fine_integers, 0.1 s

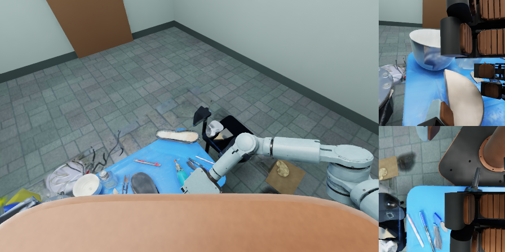R 219 -78 149, 26 -52 -82, 8 -83 55, 109, tips -76 -54 120, -108 -177 112, -83 -189 108, -14 -81 61, 6 -92 53. L 199 386 46, 53 52 -67, 79 -59 16, 50, tips -71 75 106, -84 144 115, -55 141 112, -12 83 61, 8 92 52. Base. Camera 60 1 814, 62 0 -79, 0 -100 0
21881,-7838,14933,25474,2061,3026,10860,-7637,-5418,11998,-10830,-17728,11178,-8327,-18853,10836,-1413,-8145,6116,550,-9180,5305,19865,38631,4629,-23572,-12830,-11490,4969,-7078,7528,10624,-8435,14387,11538,-5491,14060,11200,-1209,8256,6127,819,9179,5248,0,0,0

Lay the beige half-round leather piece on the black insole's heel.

21880,-7851,14910,25473,2066,3008,10956,-7610,-5508,11958,-10805,-17685,11198,-8323,-18846,10840,-1415,-8167,6167,550,-9172,5284,20758,34381,4301,-23351,-12676,-11700,4739,-7074,7607,10561,-8464,14452,11541,-5473,14014,11190,-1208,8246,6107,820,9191,5283,-2,-2,-2
